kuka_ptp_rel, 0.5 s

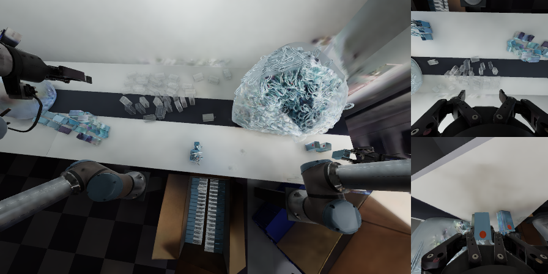R joints 9 -72 119 -81 -66 -164, 278 -685 733, 30 82 -50, -94 35 0, 42. L joints 73 -125 111 -103 -82 -16, 379 534 1087, 48 -1 -88, -1 100 -2, 88. Camera 82 12 1432, 31 8 -95, 10 -99 -5

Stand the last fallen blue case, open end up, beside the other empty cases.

R: PTP_REL {A1 0.01, A2 1.64, A3 0.56, A4 -2.34, A5 -0.04, A6 -0.31}
R: GRIP(66.7)
